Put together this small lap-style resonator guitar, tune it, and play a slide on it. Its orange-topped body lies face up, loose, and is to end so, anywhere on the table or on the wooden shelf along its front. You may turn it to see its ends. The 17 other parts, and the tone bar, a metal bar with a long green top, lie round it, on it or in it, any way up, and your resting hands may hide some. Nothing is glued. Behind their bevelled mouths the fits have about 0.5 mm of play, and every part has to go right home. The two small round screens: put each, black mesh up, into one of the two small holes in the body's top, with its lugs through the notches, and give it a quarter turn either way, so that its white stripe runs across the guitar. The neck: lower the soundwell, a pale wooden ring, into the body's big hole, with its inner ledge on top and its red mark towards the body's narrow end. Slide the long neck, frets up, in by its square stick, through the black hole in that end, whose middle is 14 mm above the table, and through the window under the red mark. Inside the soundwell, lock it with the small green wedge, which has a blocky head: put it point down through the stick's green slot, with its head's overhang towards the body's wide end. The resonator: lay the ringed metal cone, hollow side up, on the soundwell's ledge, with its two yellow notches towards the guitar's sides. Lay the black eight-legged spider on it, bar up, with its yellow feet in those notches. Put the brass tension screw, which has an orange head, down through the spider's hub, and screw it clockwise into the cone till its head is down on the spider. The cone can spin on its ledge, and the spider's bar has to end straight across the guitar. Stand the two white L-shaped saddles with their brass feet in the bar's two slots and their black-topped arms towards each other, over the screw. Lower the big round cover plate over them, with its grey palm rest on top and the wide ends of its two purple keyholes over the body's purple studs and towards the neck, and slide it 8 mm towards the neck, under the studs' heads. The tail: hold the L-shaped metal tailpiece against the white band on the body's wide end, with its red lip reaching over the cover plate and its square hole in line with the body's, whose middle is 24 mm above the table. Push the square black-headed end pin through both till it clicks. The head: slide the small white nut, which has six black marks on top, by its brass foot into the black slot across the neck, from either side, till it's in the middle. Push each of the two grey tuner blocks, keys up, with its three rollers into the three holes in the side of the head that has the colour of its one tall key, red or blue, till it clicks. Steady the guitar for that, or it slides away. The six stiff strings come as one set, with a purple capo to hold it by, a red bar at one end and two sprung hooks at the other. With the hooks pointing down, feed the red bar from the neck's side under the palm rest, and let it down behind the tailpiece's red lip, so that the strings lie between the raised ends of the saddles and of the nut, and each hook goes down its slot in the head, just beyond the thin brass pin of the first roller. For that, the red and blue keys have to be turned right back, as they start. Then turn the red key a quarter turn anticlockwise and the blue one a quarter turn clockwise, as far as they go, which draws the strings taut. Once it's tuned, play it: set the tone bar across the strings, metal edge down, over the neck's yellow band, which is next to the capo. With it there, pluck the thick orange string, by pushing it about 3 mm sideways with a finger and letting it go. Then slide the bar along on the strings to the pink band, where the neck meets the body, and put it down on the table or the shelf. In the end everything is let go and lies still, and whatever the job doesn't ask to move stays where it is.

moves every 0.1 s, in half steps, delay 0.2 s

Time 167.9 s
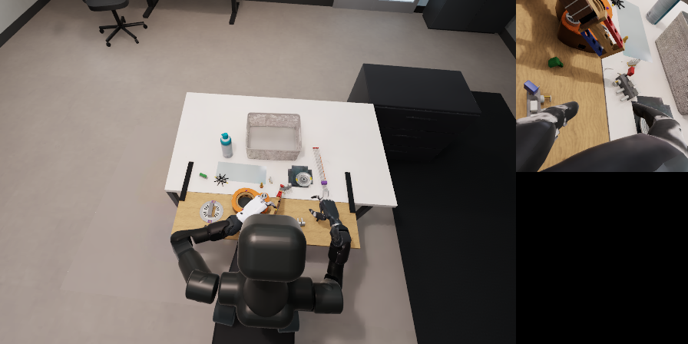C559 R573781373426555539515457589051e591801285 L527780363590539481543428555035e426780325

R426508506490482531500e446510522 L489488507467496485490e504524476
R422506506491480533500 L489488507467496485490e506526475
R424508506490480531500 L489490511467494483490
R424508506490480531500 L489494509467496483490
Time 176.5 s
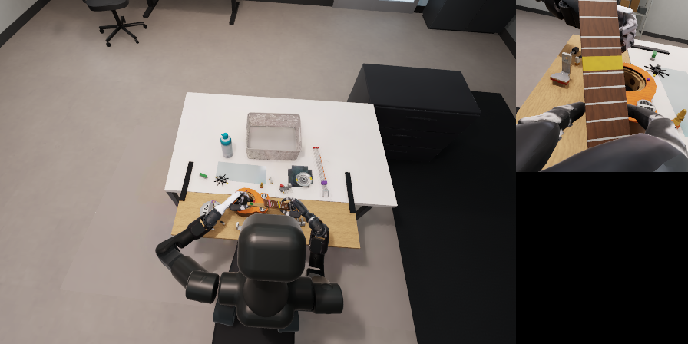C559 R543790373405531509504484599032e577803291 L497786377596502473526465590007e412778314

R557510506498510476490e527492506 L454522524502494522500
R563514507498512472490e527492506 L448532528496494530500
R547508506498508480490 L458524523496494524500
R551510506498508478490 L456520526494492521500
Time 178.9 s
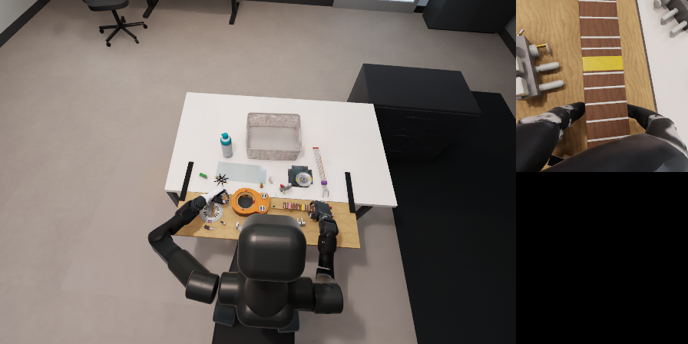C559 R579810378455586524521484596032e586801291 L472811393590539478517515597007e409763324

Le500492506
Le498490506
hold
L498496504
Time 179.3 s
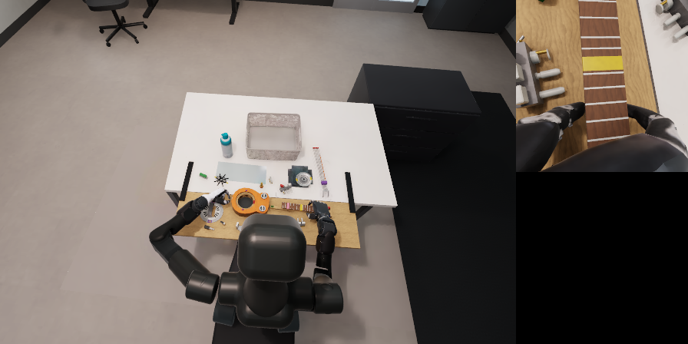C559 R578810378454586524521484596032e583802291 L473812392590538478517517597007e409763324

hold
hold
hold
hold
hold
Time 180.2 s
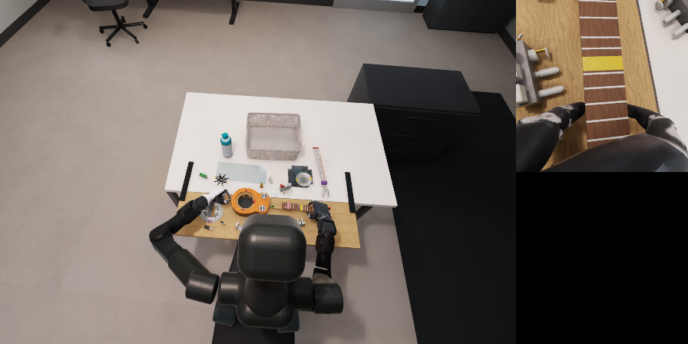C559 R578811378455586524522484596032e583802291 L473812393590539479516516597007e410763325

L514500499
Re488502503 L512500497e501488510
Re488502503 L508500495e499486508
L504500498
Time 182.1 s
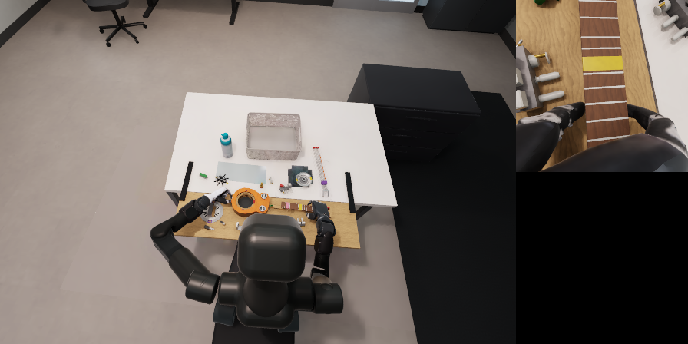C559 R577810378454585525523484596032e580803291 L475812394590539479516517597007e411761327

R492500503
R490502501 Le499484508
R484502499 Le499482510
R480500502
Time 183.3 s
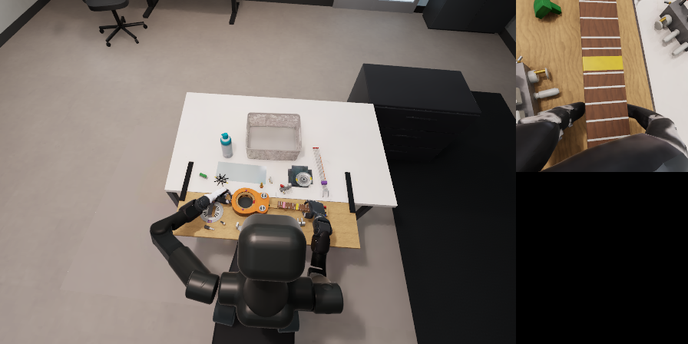C559 R572810379454585526522483596032e577803292 L475812393589539478516517597007e410757329

R482498501
R484498501
R482498503 Le501484508
R482498503 Le501484510
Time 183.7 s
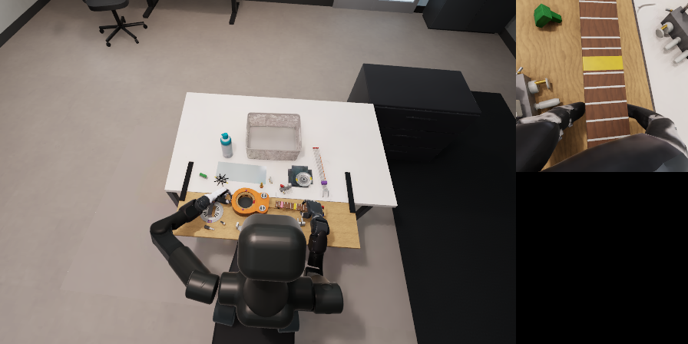C559 R570810380453585526522483596032e573803292 L475812393589539478516517597007e410757330

R482498501
R478498502
R476498504e474500506
R474498504e472500506
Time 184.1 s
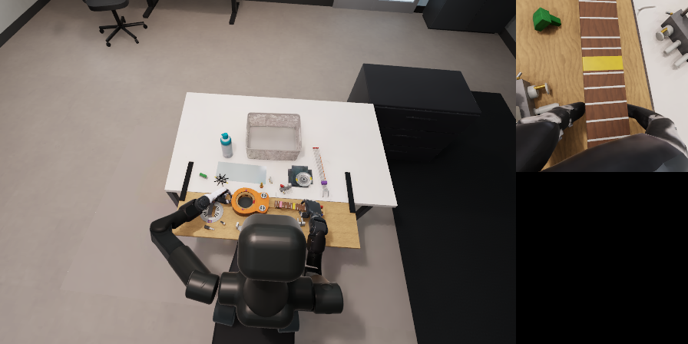C559 R568810380455585526522483596032e571803292 L475812394589539479516517597007e410755330

R472496504
R472496504 L502502496
R470496504 L504500496e503488508
R466498505 L506500496e503486510
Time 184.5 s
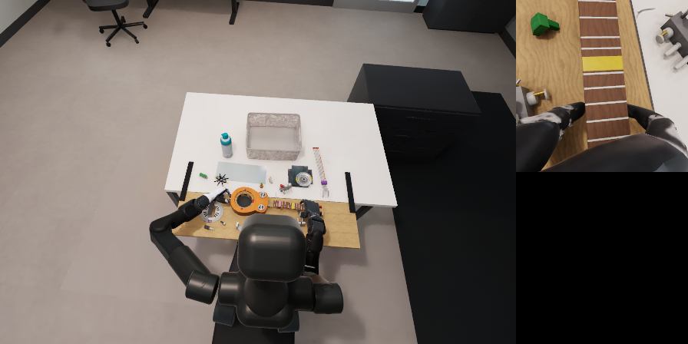C559 R567810380455585526524483596032e569803293 L473812394590540480514516598007e410754331

R500500500500500500490 L500500500500500500500
R500500500 L500500500500500500500
hold
R496500500
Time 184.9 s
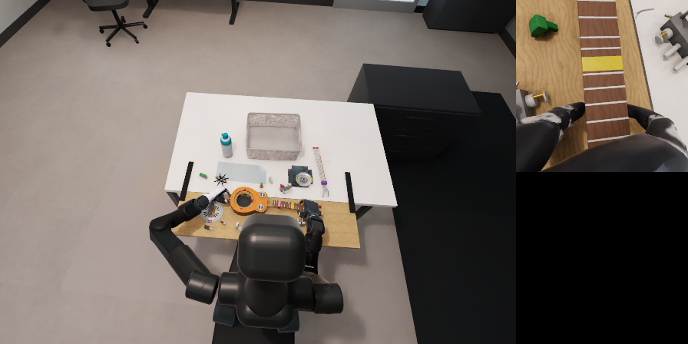C559 R567810380456586526524483596032e568803293 L473812394590540480514516598007e410753331

R496500500
R500500504
R505498508500496502490
R500496506
R496496504
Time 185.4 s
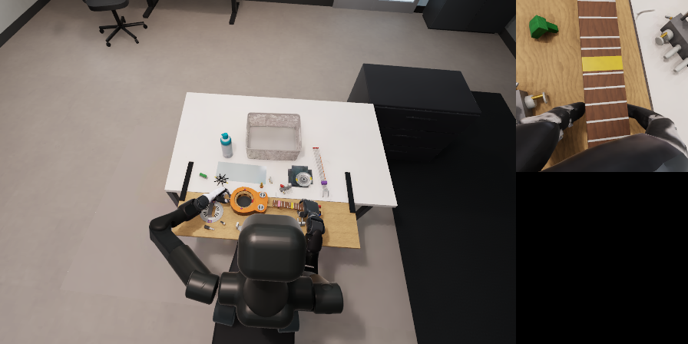C559 R566811381454585525523484596032e568803293 L473812394589540480514516598007e410753331

R490496503
R488496505
R488496503
R486498503 Le502490506
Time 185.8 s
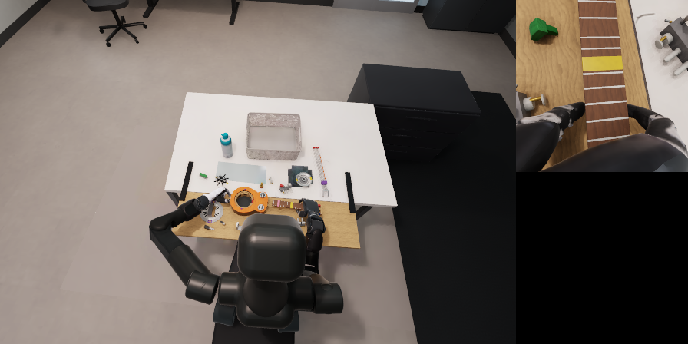C559 R565810381454585525522484596032e569803294 L473812394589540480514516598007e410752332

R484498503 Le503488508
R482498503
R482498503
R480500504
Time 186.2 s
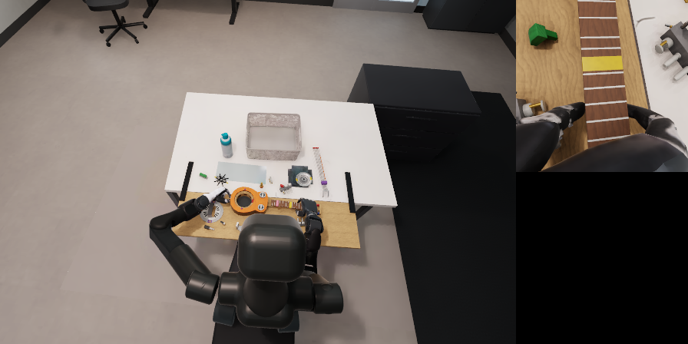C559 R563810382454585525522483596032e567803294 L473812394589540480514516598007e411752332

R482500503
R482498503
R482498503
R484498503
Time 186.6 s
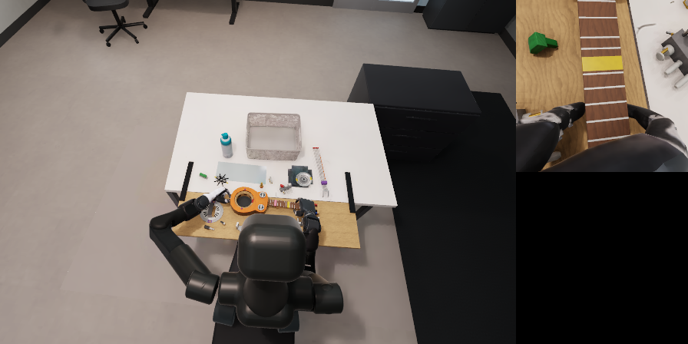C559 R561811382454585525522483596032e565803294 L473812394589540480514516598007e411751332

R482498503
R482498503
R482498503
R482498503
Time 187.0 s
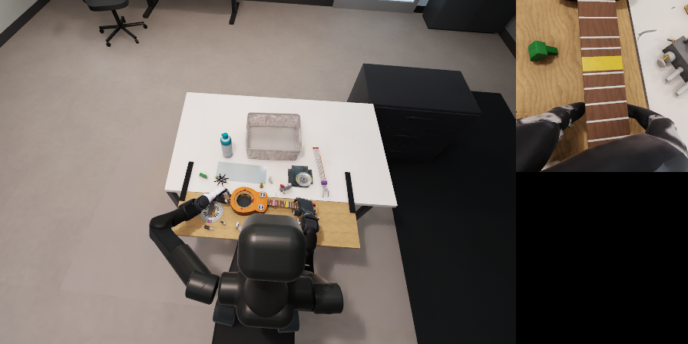C559 R559811382454585525522483596032e563803295 L473812394589540480514516598007e411751332

R480498504 Le502490506
R482498503 Le502490506
R482498503
R482498503
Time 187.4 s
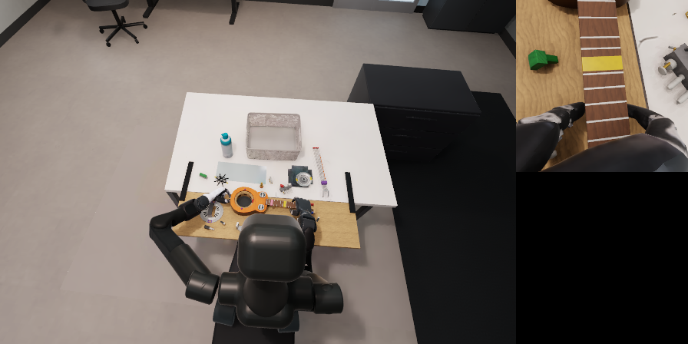C559 R556811383454585525522483596032e561803295 L473812394590540480514516598007e411751333

R484498503
R482498501
R482498503
R482498503
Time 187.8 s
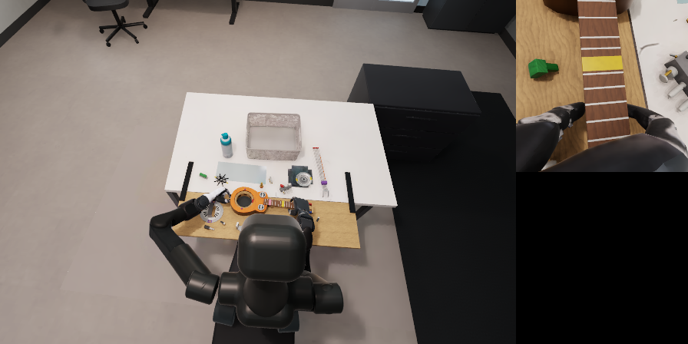C559 R554811383454585525522483596032e560802295 L473812394589540480514516598007e411750333

R482498503
R482498501
R484498501
R482498503 L506498502
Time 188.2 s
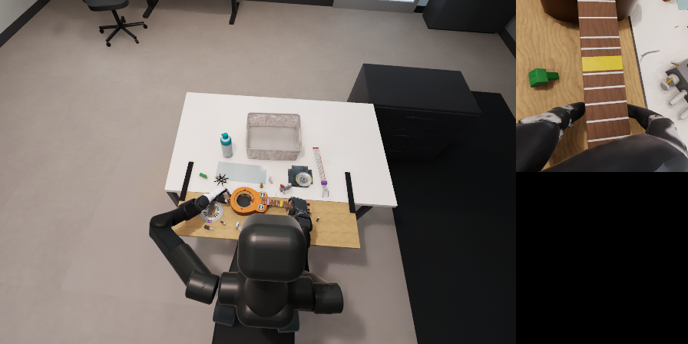C559 R551811383454585525522483596032e558802295 L473812394589540480514516598007e411750333

R480498504 L510498501
R480496504 L512498501
R488498501 L510498499
R490498501 L510498497
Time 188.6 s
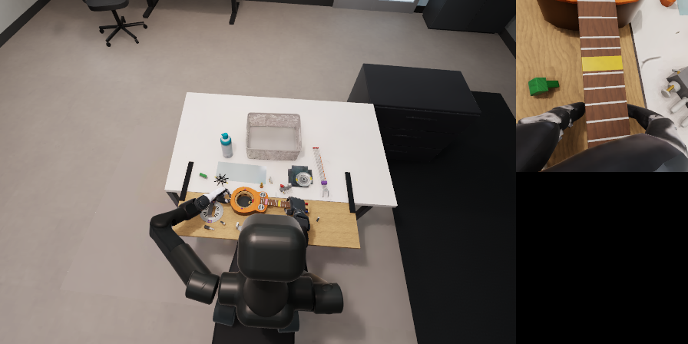C559 R549811384455585526523483596032e556802295 L474812395589540481514516598007e411750333

R494498500 L504498498
R498500498 L498500496
R500500498 L496500496
L498500496
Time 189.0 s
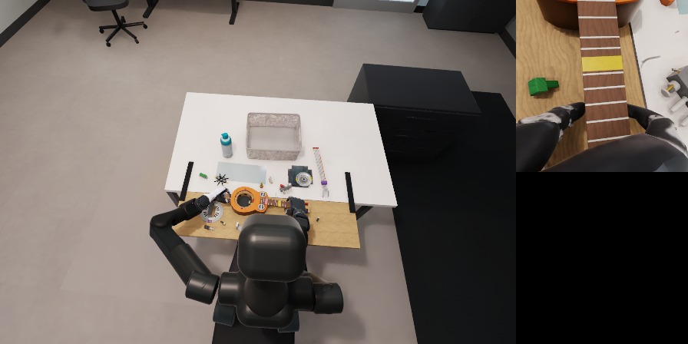C559 R549811384455585526523483596032e556802295 L474812395589540481514516598007e411750333

hold
hold
hold
R498498498500500500526
R498498500500500500526
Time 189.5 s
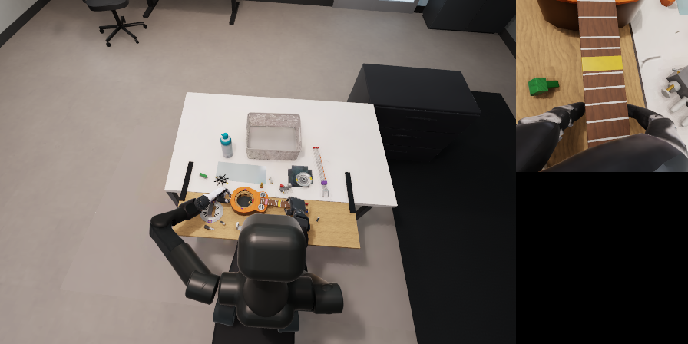C559 R549811384454585526523483596032e556802295 L474812394589540480514516598007e411750333

R500500500500500500514
R502504500
R502504500
hold
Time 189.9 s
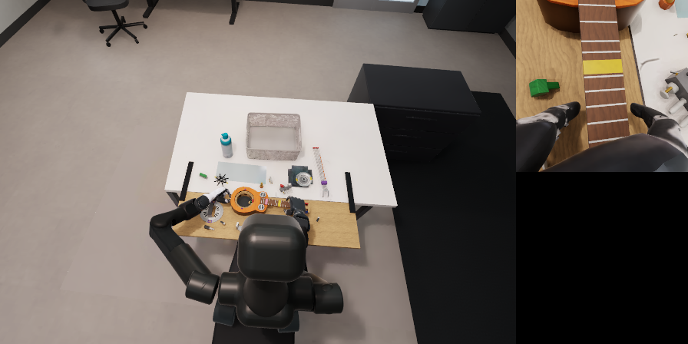C559 R549810384454585526522482596047e556802295 L474812394590540480515516598007e411750333

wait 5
R508476495
R517452493
R516456501
R510478505
R504496502
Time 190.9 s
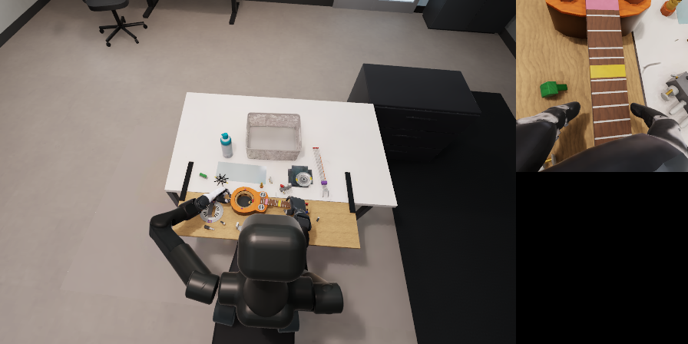C559 R550804383453584526522483596047e557801297 L474812394590540480515516598007e411750333

R504500500
R504500500
R504500500
R504500500
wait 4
R498494498509488493470 L478488502500502500500
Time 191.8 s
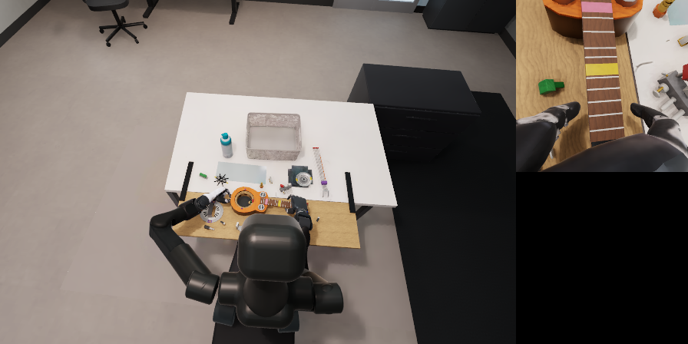C559 R550804383454585526522483596047e558801297 L474812394590540480515516598007e411750333

R494488494519476486470 L456476503502506500500
R495488492523472484489 L450470500508516495500
R499494490521472484500 L452472498513524493500
R501494490521472482500 L459476495517528493500
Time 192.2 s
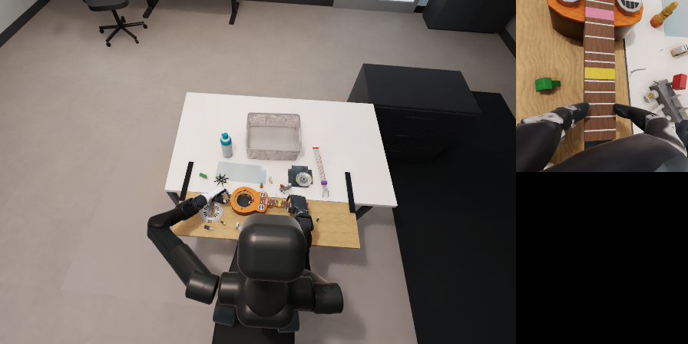C559 R549801383455584530509471595021e562802296 L470808393589537473523515596007e409748332

R501494490521472482500 L463476495520526494500
R499496490519472482500 L457478493524522496500
R499498492519470482500e575496488 L451476494528520496500e486574447
R497496492519470482500e586490493 L449472490530508500500e474580428
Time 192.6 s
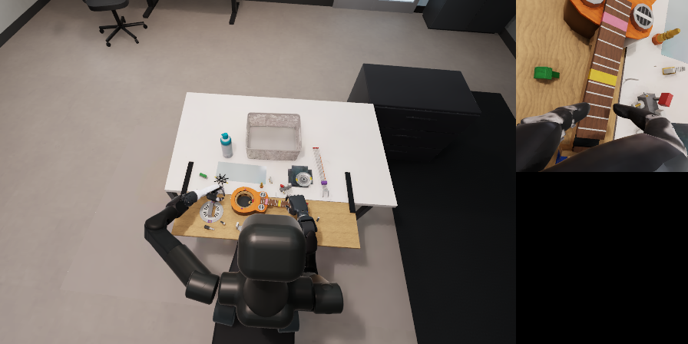C559 R548799382459584535486457589021e572803292 L464801392584538461543498590007e406750328

R505500492516470479500 L445464488536494497500
R501498492517468481500 L452470482534490501500
R500496494519470480500 L458476481531486508500
R498496494517470481500e589464511 L465484483531488512500
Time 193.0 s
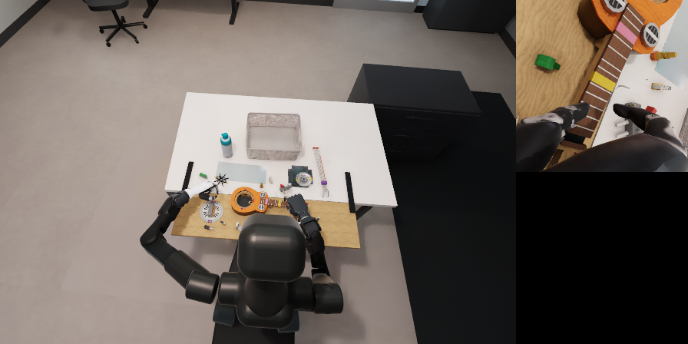C559 R547796381460584538463448577021e586800292 L455794391582548469546477586007e402758318

R495496492515468481500e596454518 L465484485531488514500e474504446
R508498495514468477500 L465484483529486512500e475506444
R506498496514468479500 L468480480529486508500
R498498494512468479500 L476480472527484512500
